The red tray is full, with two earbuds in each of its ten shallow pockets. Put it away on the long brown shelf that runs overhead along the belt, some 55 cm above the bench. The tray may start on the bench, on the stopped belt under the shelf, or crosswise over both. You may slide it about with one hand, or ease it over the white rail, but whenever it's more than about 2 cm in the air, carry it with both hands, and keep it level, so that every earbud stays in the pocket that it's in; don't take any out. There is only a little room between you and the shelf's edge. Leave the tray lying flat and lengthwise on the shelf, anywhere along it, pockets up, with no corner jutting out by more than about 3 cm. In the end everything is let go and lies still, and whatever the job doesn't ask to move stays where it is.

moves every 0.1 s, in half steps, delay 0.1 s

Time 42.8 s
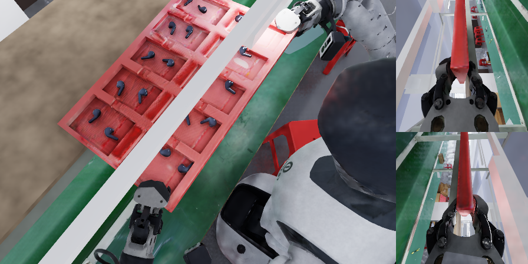C568 R549609363416500445500400500027e663655376 L483610271522500598500600500027e515647157

R440510543 L440508543
R457508530 L457506530
R457508530 L458506527
R448506537 L447504535
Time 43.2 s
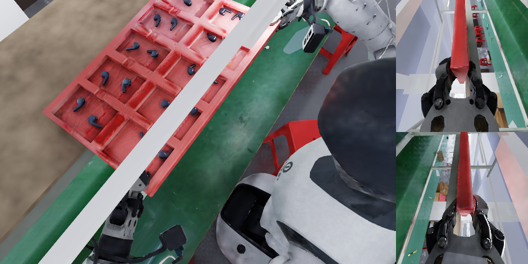C568 R539610370416500445500400500027e658646380 L473611278522500597500600500027e509637162

R440510543 L439506541
R456508531 L457506530
R456510531 L456508528
R446508538 L447506535
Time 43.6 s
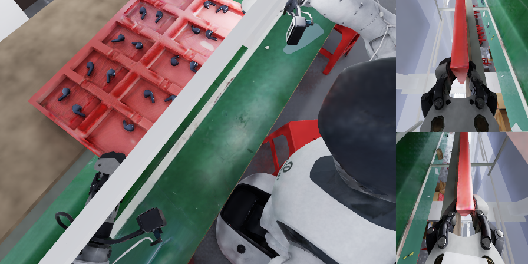C568 R529611377416500445500400500027e651637383 L463612285522500597500600500027e503629168

R440512543 L439510541
R457520530 L456518528
R476528518 L473526518
R489522508 L488520507
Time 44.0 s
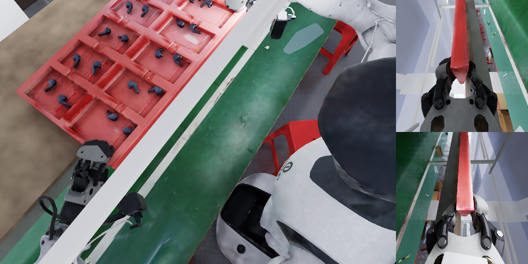C568 R519613383416500445500400500027e643631385 L454614292522500597500600500027e498623176

R496514505 L497512502
R500506503498500501522 L500504500500498500522
R501504502498500501522 L500502500500500500522
R500502500500500500518 L500500500500500500518
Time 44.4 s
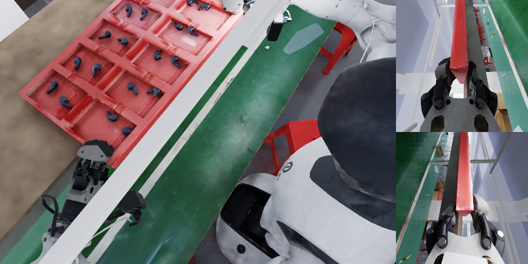C568 R519615384416500445500400500029e642631385 L453616292522500598500600500029e497623177

Re500492497
hold
hold
hold
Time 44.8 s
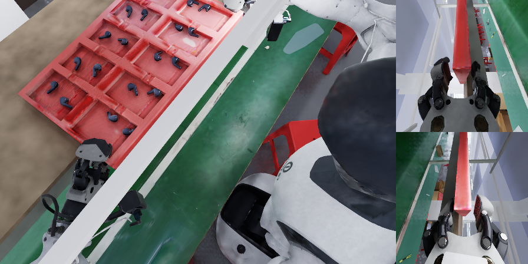C568 R519615384416500445500400500047e643631385 L453616292522500597500600500047e498624176

R520502490499508498500 L522498483500492500500
R540502477499516498500 L547498467500484500500
R553494467500518503500 L566494458503484500500
R532492476501510504500 L545494476503492500500
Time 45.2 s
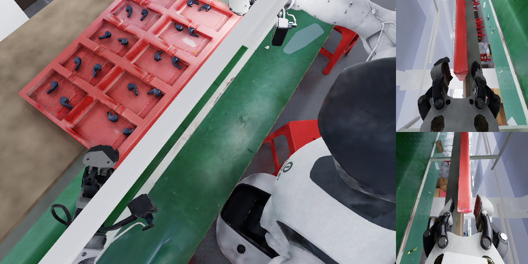C568 R522616382413501450499400500047e649635384 L456617289515501599501600499047e502627170

R533492470501512502500 L544492479501488502500
R545498463500522500500 L553498470498478501500
R541490464501514504500 L551492474504486502500
R525492466501512504500 L543492490504488502500
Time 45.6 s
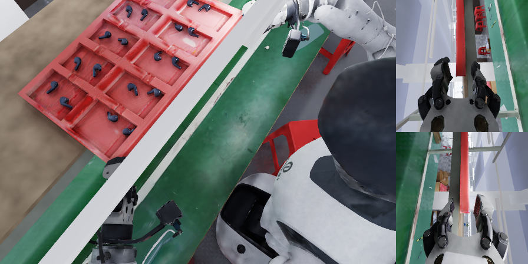C568 R531616375407501462499400501047e659648380 L467617283502501600501600499047e511640160

R516498468501518502500 L538498497500484500500
R501496464501512502460 L534496512501488502460
R484494472501508502460 L521496524501492502460
R468498491500504500466 L500500533500496500466
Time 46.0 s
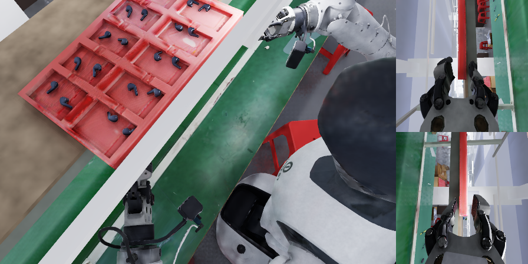C568 R533616370404500472500400500035e662654377 L472616283492500600500600500034e515647157

R458500501500500500485 L483500538500500500485
R456504521 L468504534
R458506527 L463504528
R461506527 L462504526
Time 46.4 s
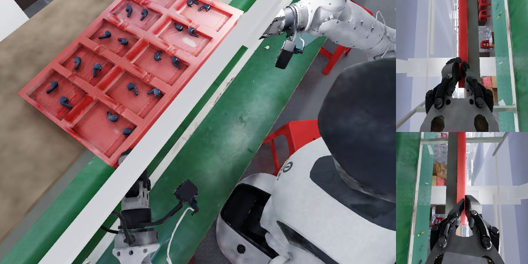C568 R526614370404499473501400499000e659648380 L470615289491499600500600501000e511640160

R460510530 L461506527
R460510530 L461506527
R460508530 L459508526
R460508530 L459508526
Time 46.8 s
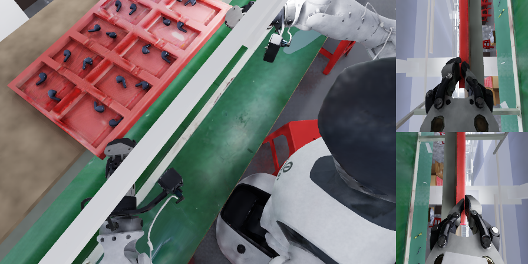C568 R518614376404499473502400499000e654639382 L461615295491499600500600501000e506632165

R459508531 L459508526
R460510533 L462506526
R460512533 L461506527e483458533
R496510511 L493506500e502484503
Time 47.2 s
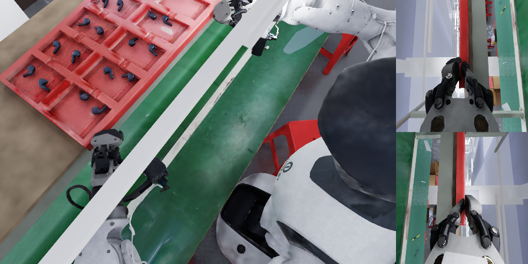C568 R510614381404499473502400499000e648633384 L454615301491499600500600501000e502627170

R529510488 L523506475
R529500485 L524500479
R526496488500500500540 L521498481501500502540
R529498488500502500540 L523500477498500501540
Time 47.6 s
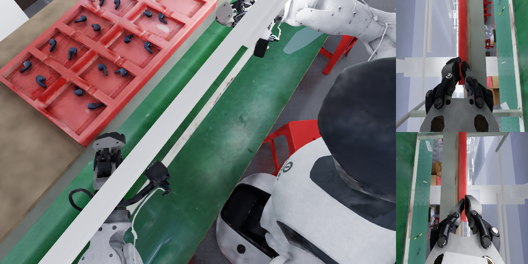C568 R513616380404500473500400500005e650635383 L456616298491500600500600500004e504627168

R528496491500502503530 L523498477500500500530
R523498490500500500511 L520496483501500502511
R518498494 L515498486
R515496494 L512498489
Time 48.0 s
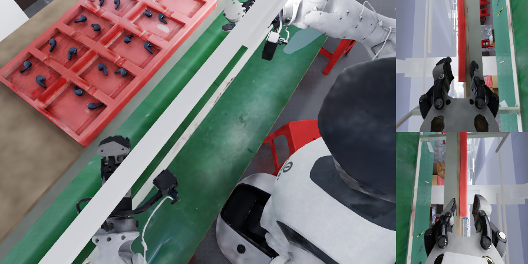C568 R518616378404500473499400500040e654640382 L460616294491500600500600500039e506632164

R514498495 L510498490
R514498495 L509498488
R512498496 L510498490
R512498496 L510498490
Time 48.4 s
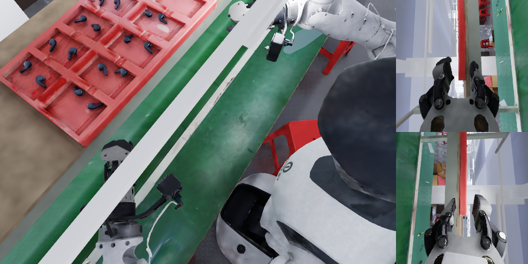C568 R521615376404500473499400500040e656642381 L462616292491500600500600500039e508635163

R506498498 L506498495
hold
hold
hold
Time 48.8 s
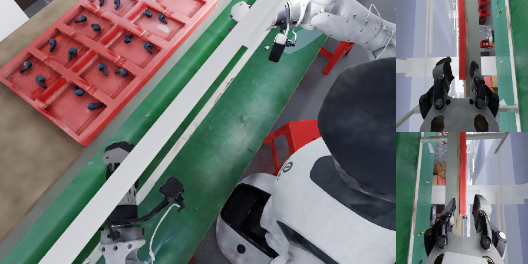C568 R522615376404500473500400500040e657643381 L463616291491500600500600500039e508636162

hold
hold
hold
hold
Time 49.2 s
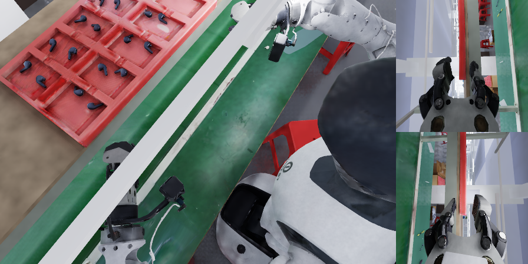C568 R522615376404500474500400500040e657643381 L463616291491500600500600500039e508636162

hold
hold
hold
hold
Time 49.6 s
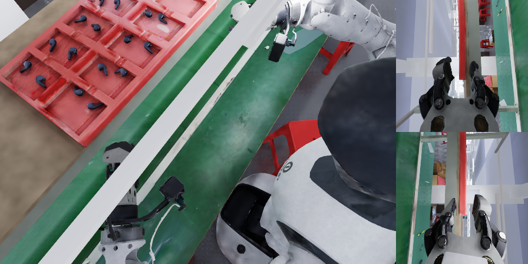C568 R522615376404500474500400500040e657643381 L463616291491500600500600500039e508636162

hold
hold
hold
hold
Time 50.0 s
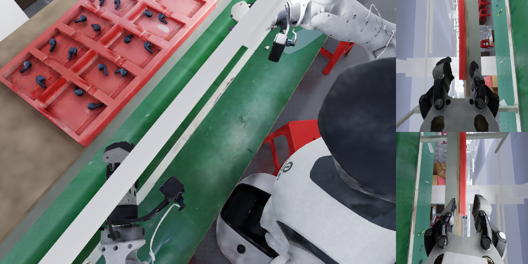C568 R522615376404500474500400500040e657643381 L463616291491500600500600500039e508636162

done
